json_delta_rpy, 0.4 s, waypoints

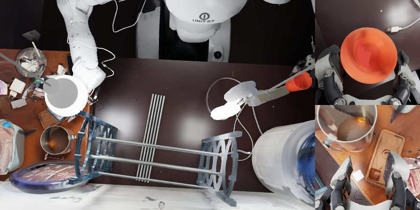R 457 -510 117, 58 -50 -64, -64 -77 3, 57. L 243 475 26, 65 -28 -71, -38 -92 1, 87. Camera 584 -132 1333, -15 -1 -99, -5 100 0

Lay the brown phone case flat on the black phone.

{"right": {"position": {"x": -42.3, "y": -8.6, "z": -62.6}, "rotation": {"roll": 0.1, "pitch": 5.1, "yaw": -16.0}, "grip": 0.79}, "left": {"position": {"x": 2.8, "y": 0.4, "z": 15.7}, "rotation": {"roll": 0.2, "pitch": -0.3, "yaw": -0.3}, "grip": 0.68}}
